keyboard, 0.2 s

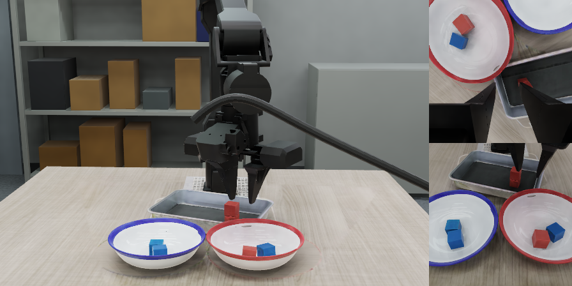R 44 269 803, 4 100 0, -80 3 60, 33. Camera 342, 0 23 97, 100 0 0

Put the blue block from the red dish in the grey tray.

> d12 f6 s45 k2 e14 l2 x1
